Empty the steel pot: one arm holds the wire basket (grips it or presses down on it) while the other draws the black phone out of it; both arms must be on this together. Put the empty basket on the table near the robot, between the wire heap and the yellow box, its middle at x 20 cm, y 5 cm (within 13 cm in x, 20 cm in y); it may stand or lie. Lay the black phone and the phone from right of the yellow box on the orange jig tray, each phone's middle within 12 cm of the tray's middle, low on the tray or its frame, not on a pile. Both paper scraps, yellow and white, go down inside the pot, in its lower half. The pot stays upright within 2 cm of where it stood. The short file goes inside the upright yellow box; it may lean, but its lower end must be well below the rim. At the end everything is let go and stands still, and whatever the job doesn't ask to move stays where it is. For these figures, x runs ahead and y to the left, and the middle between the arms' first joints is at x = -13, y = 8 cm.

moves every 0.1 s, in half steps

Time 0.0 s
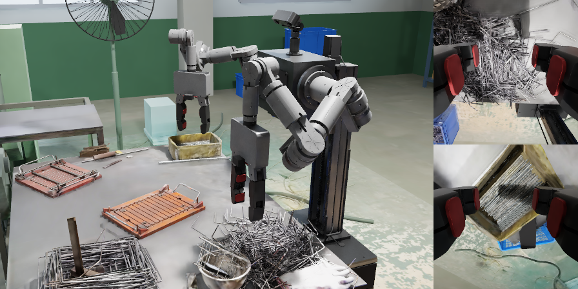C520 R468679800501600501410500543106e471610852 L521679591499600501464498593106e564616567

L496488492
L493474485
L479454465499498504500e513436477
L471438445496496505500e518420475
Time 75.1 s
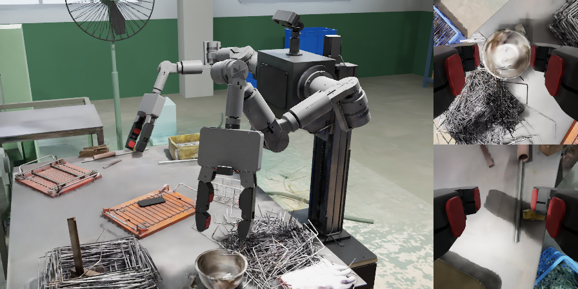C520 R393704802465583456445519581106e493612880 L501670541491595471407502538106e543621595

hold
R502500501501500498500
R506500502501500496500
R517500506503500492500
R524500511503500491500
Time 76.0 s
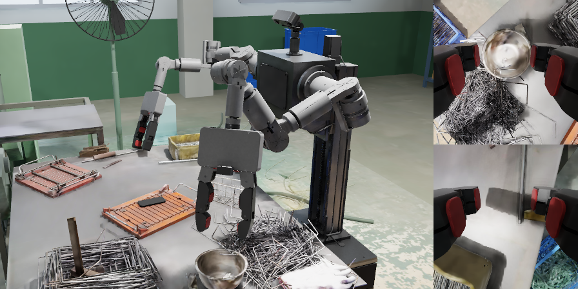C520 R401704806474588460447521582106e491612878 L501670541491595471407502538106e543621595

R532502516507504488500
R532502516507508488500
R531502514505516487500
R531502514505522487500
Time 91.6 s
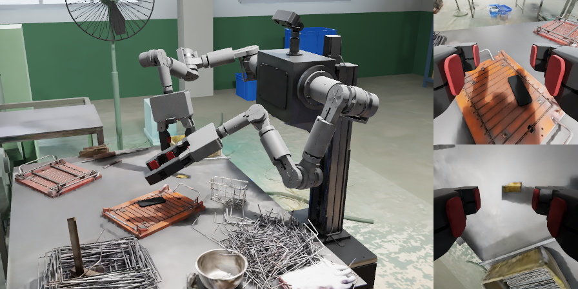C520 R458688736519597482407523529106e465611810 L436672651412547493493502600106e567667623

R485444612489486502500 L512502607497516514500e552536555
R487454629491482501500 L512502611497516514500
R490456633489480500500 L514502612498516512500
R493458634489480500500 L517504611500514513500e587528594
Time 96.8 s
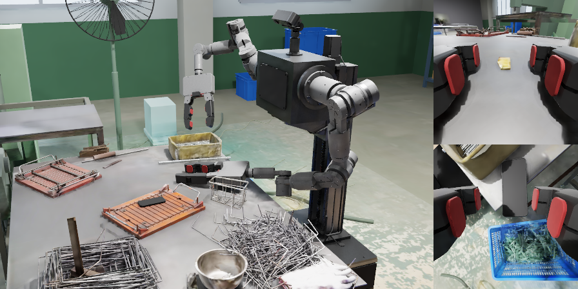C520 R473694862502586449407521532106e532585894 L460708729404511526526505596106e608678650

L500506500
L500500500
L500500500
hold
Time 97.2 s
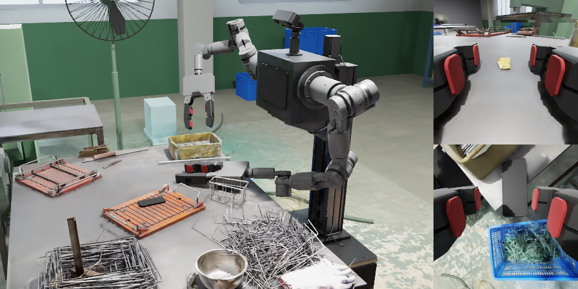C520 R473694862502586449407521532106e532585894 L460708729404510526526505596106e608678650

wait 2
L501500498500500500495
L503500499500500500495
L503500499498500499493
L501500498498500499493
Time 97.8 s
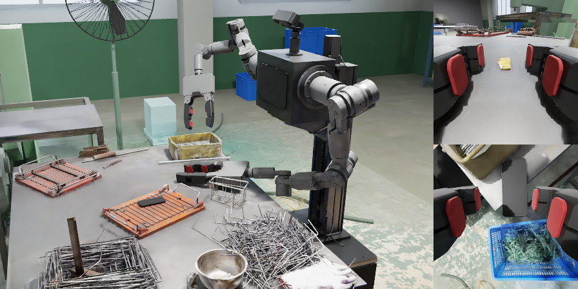C520 R473694862502586449407521532106e532585894 L460708729404511526526505596089e608678650

L500500500500500500493
L500500500499500502493
L500498500499500502493
L500500500500500500493
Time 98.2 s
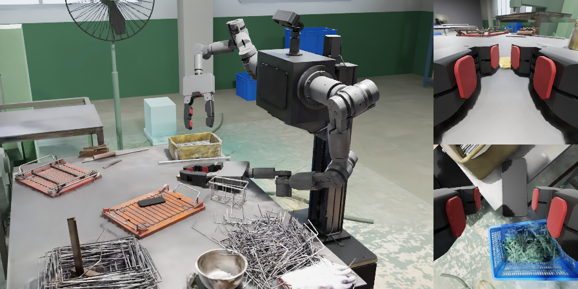C520 R473694862502586449407521532106e532585894 L460708729404511526526505596049e608677650

L500502500500500500493e508498507
L500502500500500500493e508498507
L502502501500500500493
L501502503500500500493
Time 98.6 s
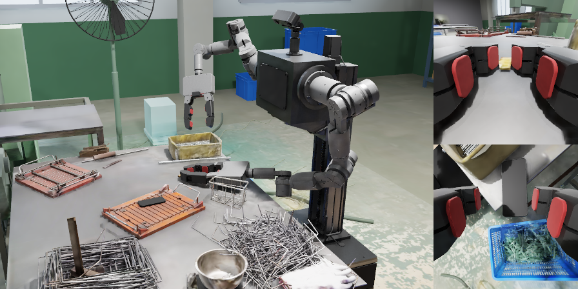C520 R473694862502586449407521532106e532585894 L460708729404510526527506596018e609677651

L500504500500500500493
L499502497500500500496
L500502500500500500495
L500504500
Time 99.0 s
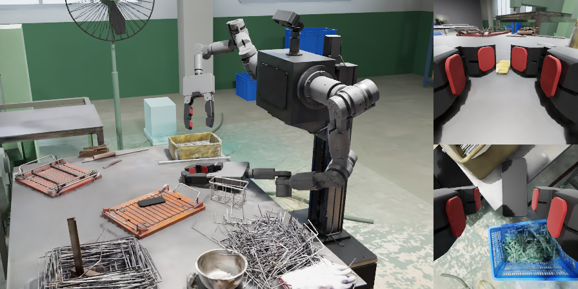C520 R473694862502586449407521532106e532585894 L460708729404510526526506596003e609677651

hold
hold
L500496500500500500507
L500488500
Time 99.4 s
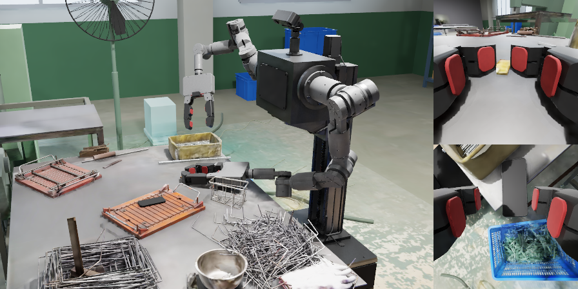C520 R473694862502586449407521532106e532585894 L460708729404510526526506596003e609677651

L500482500
L502478501
L502472501
L500466500
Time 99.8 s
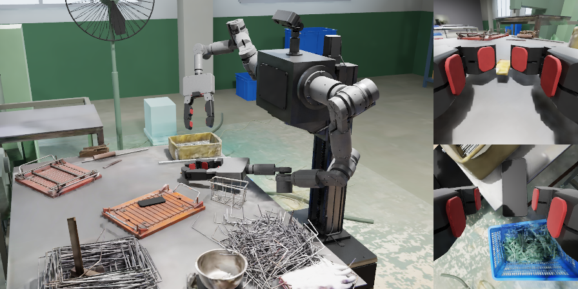C520 R473694862502586449407521532106e532585894 L460702729404510526526506596003e612677652

L500478500
L500496500
hold
hold
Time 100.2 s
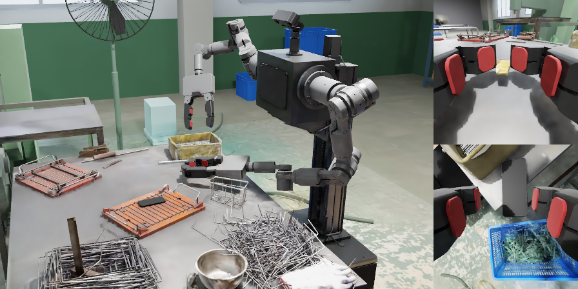C520 R473694862502586449407521532106e532585894 L460701729404510526526505596003e614677653

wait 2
L500496500
L500492500
L497484501
L496478500
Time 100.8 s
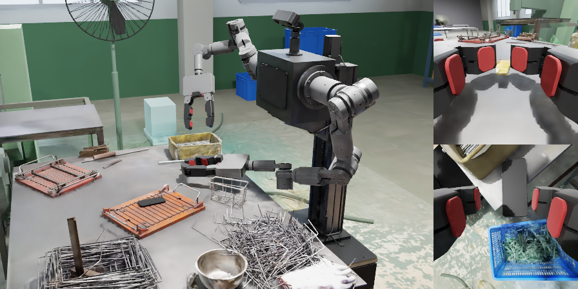C520 R473694862502586449407521532106e532585894 L460698729404510526526506596003e615676654

L492470497
L492464497
L491460488501498498500
L490456481501496498500
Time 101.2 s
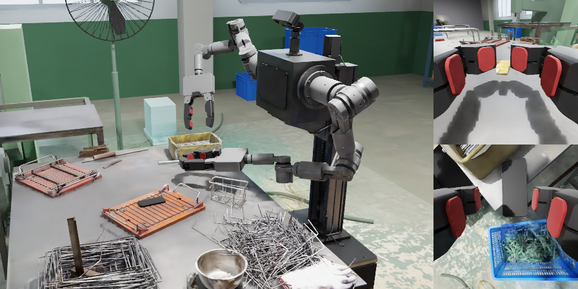C520 R473694862502586449407521532106e532585894 L458690727404511525525506597003e619674659

L486460467501492498500e513492517
L487462459501490498500e509494512
L487468444501486498500
L487474436501484498500
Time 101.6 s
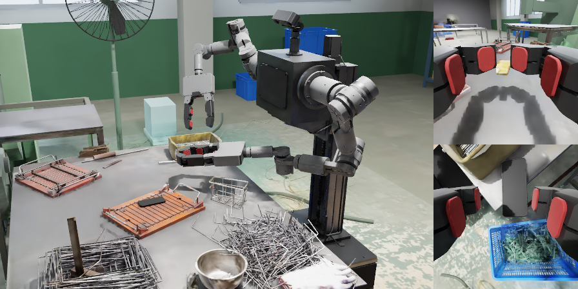C520 R473694862502586449407521532106e532585894 L455684719402512518519505598003e622672663

L486476427501482498500
L484476422501482498500e496498505
L485480420501482498500e489504496
L487482421501482498500
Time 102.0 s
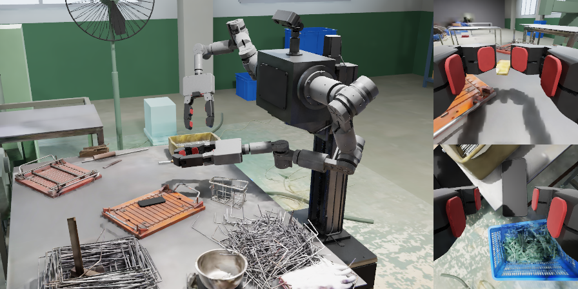C520 R473694862502586449407521532106e532585894 L452678701401513503504505600003e621671665

L490486422501482498500
L492488423499482497500
L492490418499480497500e478510485
L492494416501482498500e475512482
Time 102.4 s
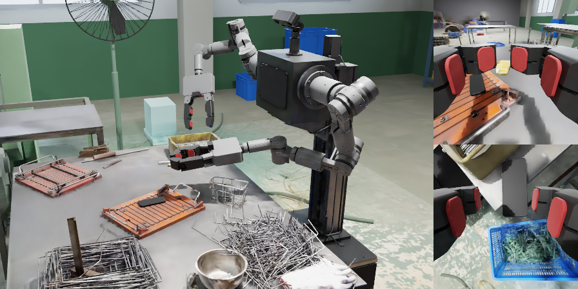C520 R473694862502586449407521532106e532585894 L450676684402515490490504599003e618672664

L495498415501482498500
L496500418501482498500
L496500418501482498500e474512478
L497500416500482500500e465516468
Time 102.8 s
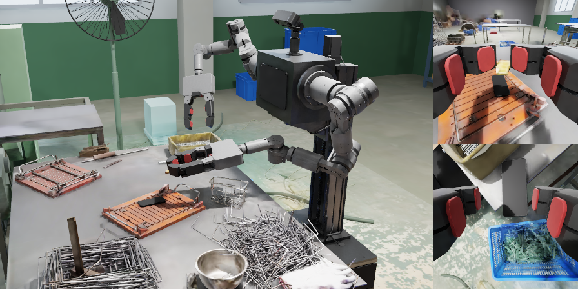C520 R473694862502586449407521532106e532585894 L449676668404516478479504598003e615673662

L497500416500482500500
L496498418501482498500
L497500416501482498500e464508476
L496500418501482498500e456512464
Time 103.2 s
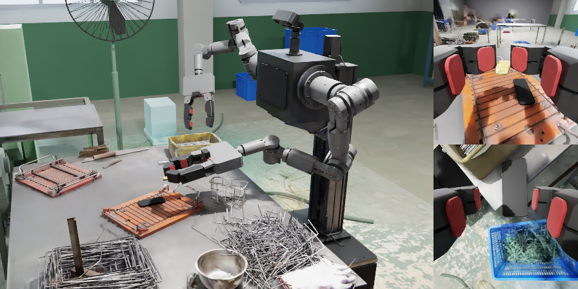C520 R473694862502586449407521532106e532585894 L449675648408517465465504593003e609675658

L495500415501482498500
L494498417500482500500
L497500416500482500500e457506471
L496500418501482498500e451506461
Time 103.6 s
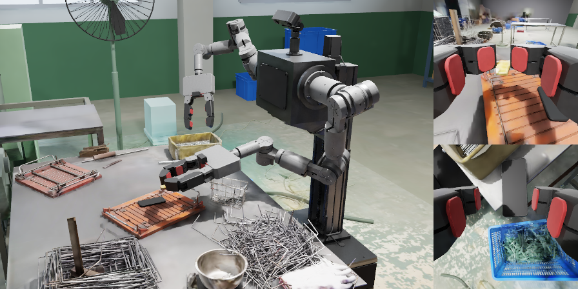C520 R473694862502586449407521532106e532585894 L448676631414518453452504588003e601676653

L497500416501482498500
L496498418500482500500
L500498419500482500500e456500464
L506500419501482498500e451500452
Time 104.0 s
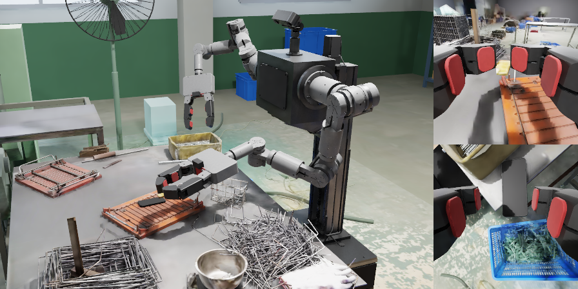C520 R473694862502586449407521532106e532585894 L448676613421519442441504581003e593676648

L514502420501484498500
L521502425501484498500
L528504429501484498500e480500467
L536506430503484499500e482502457
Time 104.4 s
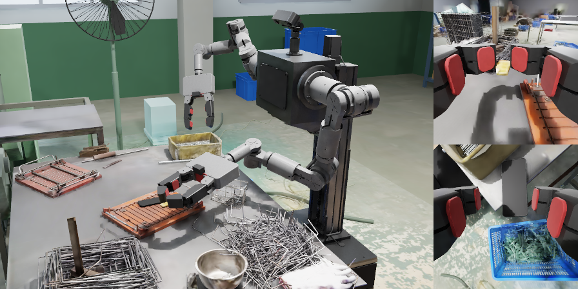C520 R473694862502586449407521532106e532585894 L453677598429521433432504573003e589676642

L544506431503486499500
L548506434503486497500
L549508435503484497500e500502470
L549510435503486499500e499502461
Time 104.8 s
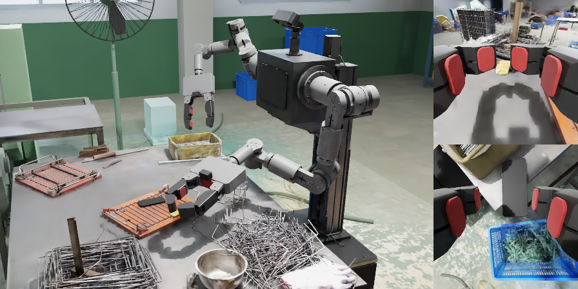C520 R473694862502586449407521532106e532585894 L463679584437524426425504566003e589677636

L550508433503486499500
L550506433501486498500
L552508434501486496500
L552510434503484497500e502500467
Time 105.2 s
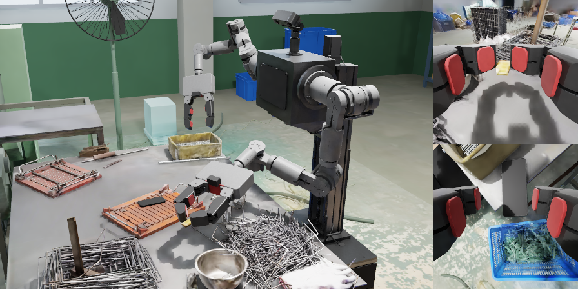C520 R473694862502586449407521532106e532585894 L472680572444525421419504559003e591678632

L551510436503484499500e497498461
L550506433503486499500
L550506433503486497500
L552508434503486497500
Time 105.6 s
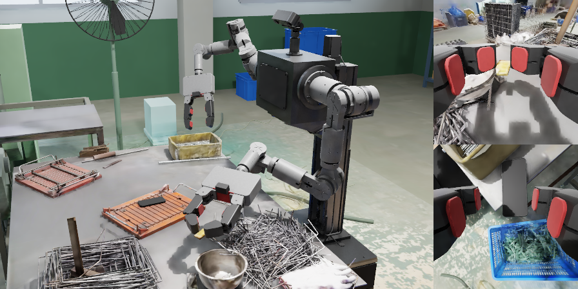C520 R473694862502586449407521532106e532585894 L484682556454528416413504549003e592678625

L549510437503486499500
L549508435503486499500e502496465
L544506444503488497500e500496466
L538504450501488498500
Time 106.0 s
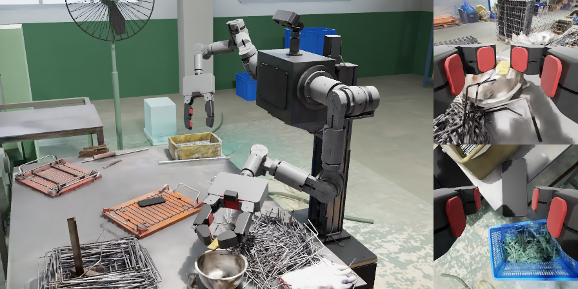C520 R473694862502586449407521532106e532585894 L494684544463530412408504540003e593677619

L530504460501490498500
L524504468501494498500
L516502478
L509502488500498500500
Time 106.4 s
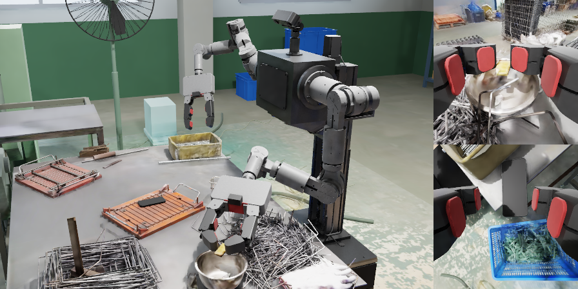C520 R473694862502586449407521532106e532585894 L499684538467531411407505536003e594677617

L504500495
hold
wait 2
L500500500503500499500
L500500500507500498500
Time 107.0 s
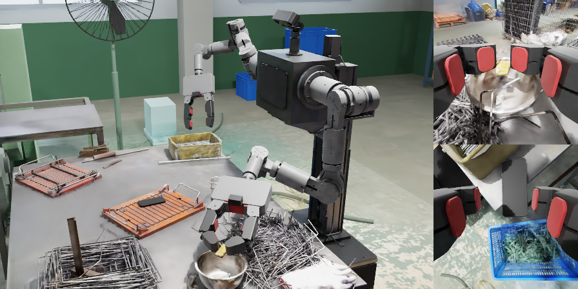C520 R473694862502586449407521532106e532585894 L499685537467532411407505536003e593677617

L502502501515498495500
L502504501520498492500
L499504502528500489500
L501506503535500487500
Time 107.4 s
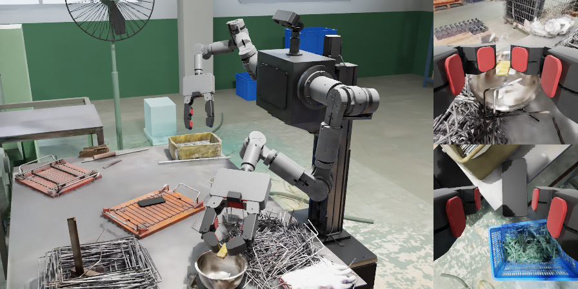C520 R473694862502586449407521532106e532585894 L500686537471549418407505536003e583673618

L499504504538500489500
L499506504538500489500
L496510505539502487500e412436461
L497512503539502487500e419428453
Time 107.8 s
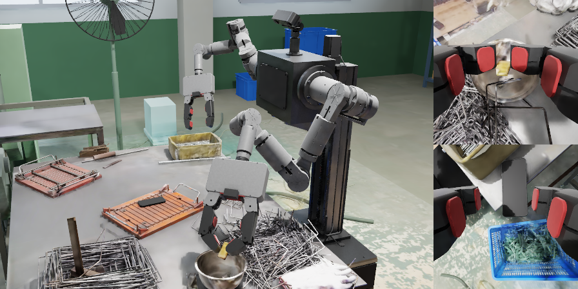C520 R473694862502586449407521532106e532585894 L500688538478573435407504537003e565663613

L496514500538500489500
L494518500539500487500
L494520500534502489500
L496526499531502490500
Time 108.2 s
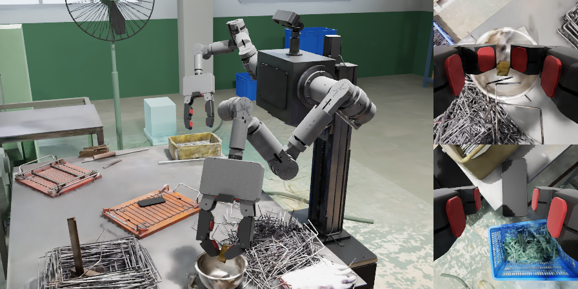C520 R473694862502586449407521532106e532585894 L500693537485589456407503537003e553648605

L496528500526502493500
R499500502503498499500 L494526500521500495500
R500510506505494498500 L496524500515500495500
R502518511510488497500 L497522501510502497500
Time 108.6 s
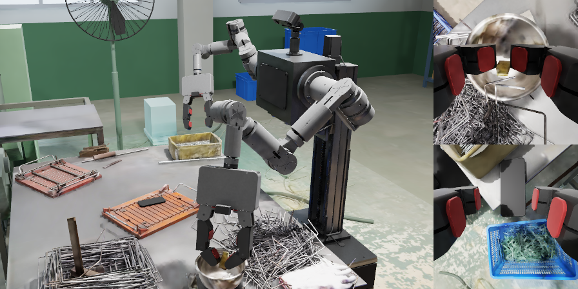C520 R472695863503587451406520529106e530586894 L500699537490595469407502537003e551642599

R505532517512484496500 L497514501507502498538
R503540520515480495500 L497508501504500500538
R504548518513480494500 L496498500502500501510
R504554518512484496500 L497494501500502500507
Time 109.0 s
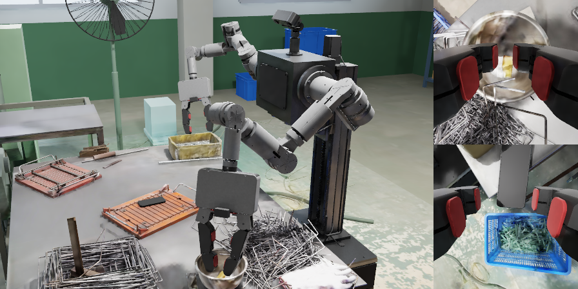C520 R472704866512591460404521519106e523588893 L500700537491595471407502538035e550640598

R505550510507490498500 L499490502
R502540505 L499488502500500500516
R506526500500496500500 L497478501
R510516497 L497472501
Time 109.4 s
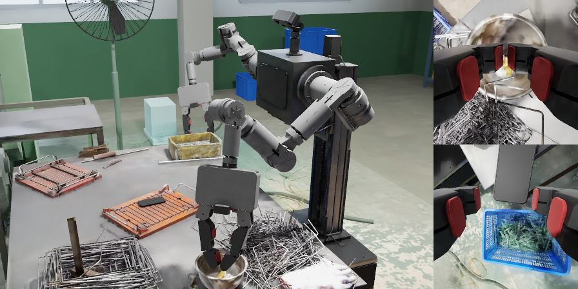C520 R473711867514592462403521516106e521590893 L500698537491595471407502538019e550639598

R517508495501502498500 L499454504500502500519
R520502492501508498500 L500440506
R522500491500516500500 L500422511499500502540
R525500490500522500500 L503410516499500502540
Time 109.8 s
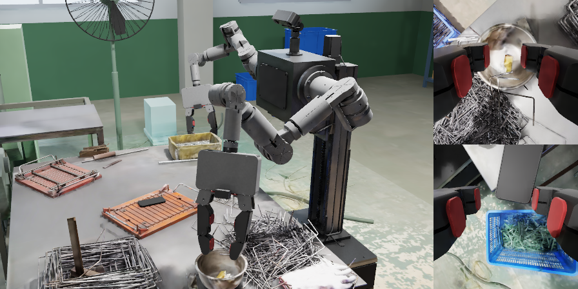C520 R479712866512591461405522523106e527586894 L500684538491595471407502537063e546630596

R524500487500528500500 L504416518502502501538
R522500487502530501500 L504424518502502501540
R520498486502528501500 L501448513500500500515
R523498485500530500500 L501468509500500500510
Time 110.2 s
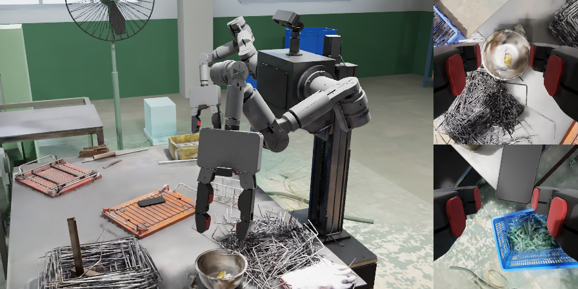C520 R484712862503592460412522542106e539580894 L501670541491595471407502537104e542621595

R518500485500530500500 L499484504499502502508
R519500483500530500500 L499496502
R517500483500528500500
R516500485500528500500
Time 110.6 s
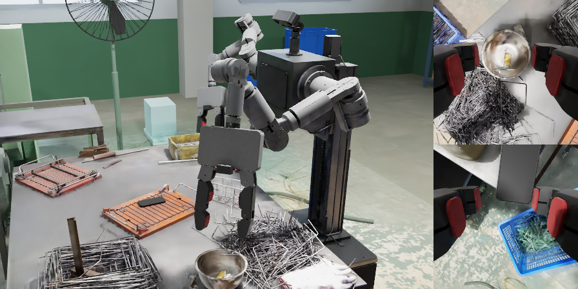C520 R487713859496592460422522558106e548576892 L501669541490595471407502538106e542620595

R514498486502524501500
R510498489502520501500
R507500494500512500500
R503500497500508500500
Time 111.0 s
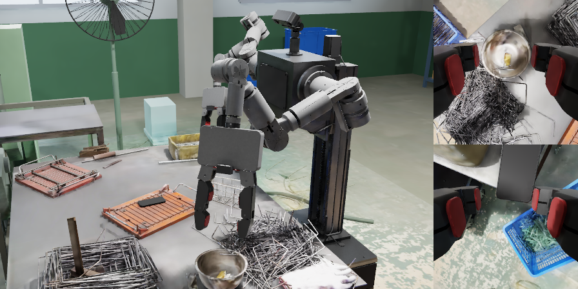C520 R490712856490592461431522569106e556573890 L501669541490595471407502538106e542620595

hold
hold
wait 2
R499498502
R496494505
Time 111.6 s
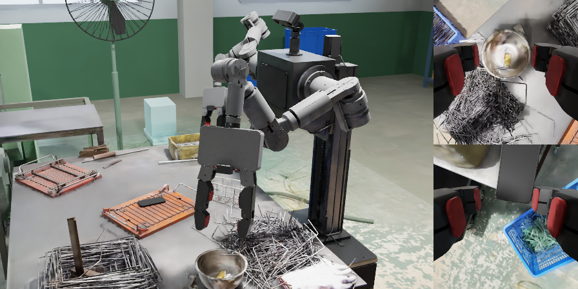C520 R490712856489592461432522570106e559573889 L501669541490595471407502538106e542620595

R494478504497502509500
R492464505493504519500
R490454505487508529500
R485448501481510540500
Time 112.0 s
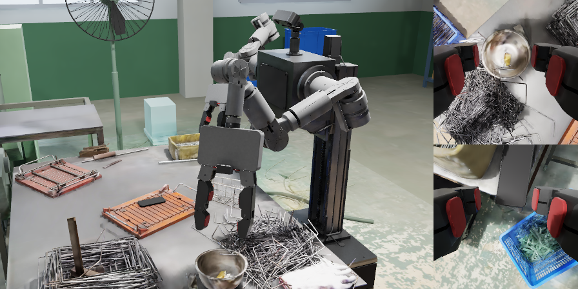C520 R488704857473585456432515571106e572577885 L501669541490595471407502538106e542620595

R479460499478512543500
R474472495477514545500
R470486495475514544500
R470494495473512543500
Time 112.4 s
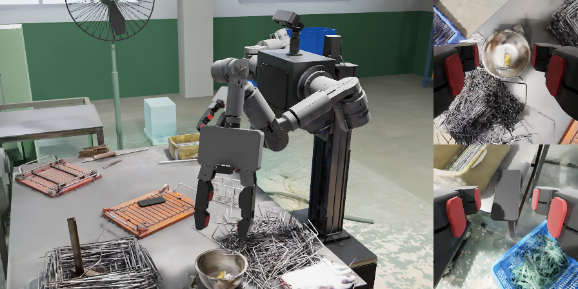C520 R483700857444564447435506576106e591599877 L501669541490595471407502538106e542620595

R468496495473512543500
R469496493473512543500
R473504492475510540500e485650458
R474510488475508538500e461646462
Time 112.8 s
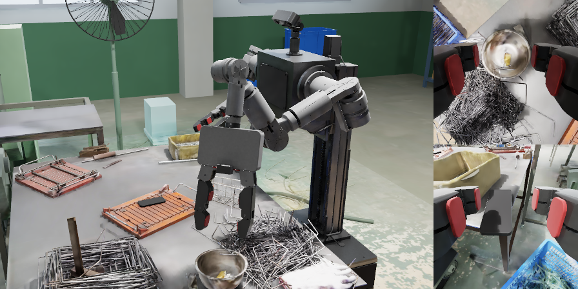C520 R477701857425534443440502580106e591628870 L501669541490595471407502538106e542620595

R480518484480506531500
R487518484482502525500
R491512488487500519500
R496508492492500510500
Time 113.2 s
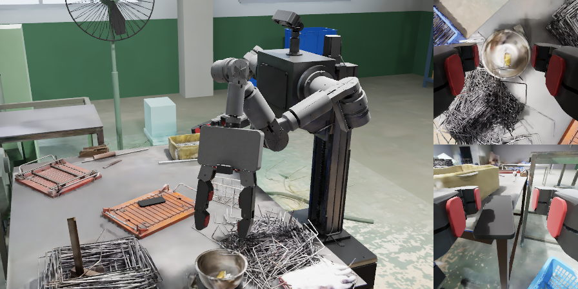C520 R475704854420515442442501581106e579646867 L501669541490595471407502538106e542620595

R497502497
hold
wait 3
R501500498
R501500496
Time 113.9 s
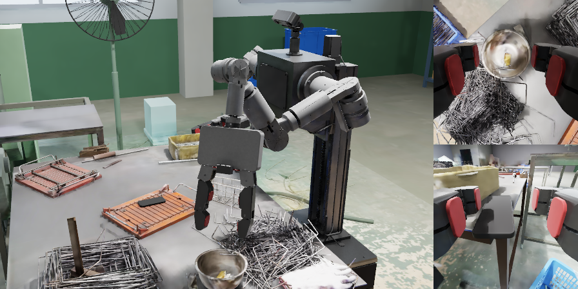C520 R475705854420514442442501581106e577648867 L501669541490595471407502538106e542620595

R503500497
R504500495
R504500495
R503500497
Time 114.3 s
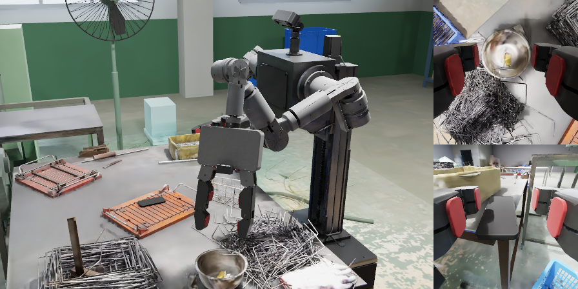C520 R475705853420513442441501581106e578648867 L501669541490595471407502538106e542620595

R501500496
R501500496
R501502498
R500504500
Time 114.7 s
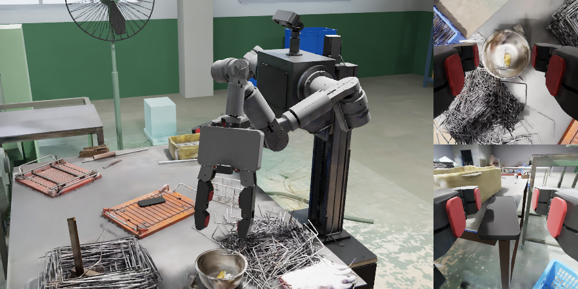C520 R476705852420513442442501581106e579648866 L501669541490595471407502538106e542620595

R500506500
R500506500
R501504498
R501504498
